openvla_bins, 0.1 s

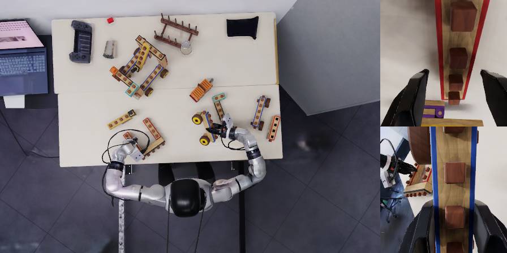R 94 3 1369, -91 -23 36, 42 -57 71, 31. L -307 81 1456, -11 -10 99, -81 58 -3, 50. Camera 1505, 0 -5 -100

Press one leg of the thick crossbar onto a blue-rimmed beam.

128 128 128 128 128 128 0 128 128 133 128 128 128 159
